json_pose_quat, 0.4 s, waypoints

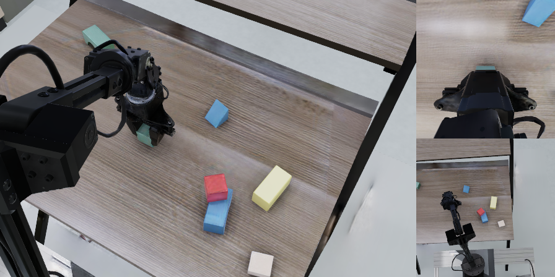R 298 98 35, 0 0 -100, 1 -100 0, 30. Camera 25 -164 592, 47 26 -85, 49 -87 0
{"arm": {"position": [0.298, 0.098, 0.035], "rotation": [0.002, -1.000, -0.004, -0.002], "gripper": 0.030}}

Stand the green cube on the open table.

{"arm": {"position": [0.295, 0.099, 0.023], "rotation": [-0.001, -1.000, -0.003, 0.002], "gripper": 0.026}}
